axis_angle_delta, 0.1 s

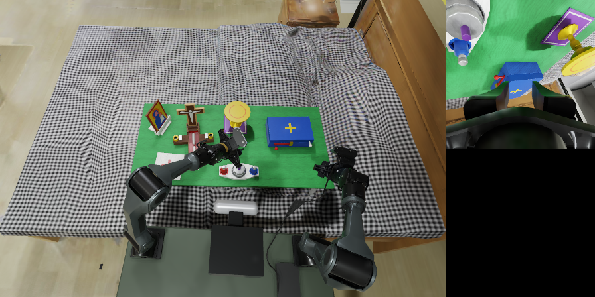R 268 -382 459, 51 -15 -85, 28 96 0, 66. L 376 -31 419, 55 -49 -68, 82 49 31, 30. Camera -138 21 1347, 47 1 -88, 5 -100 2

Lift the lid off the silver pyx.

right position: 0.0 0.0 0.0; rotation: -0.13 -0.91 0.40 0.1; gripper: 6.6
left position: -2.5 -0.1 -2.6; rotation: 0.18 0.94 0.28 14.3; gripper: 3.0
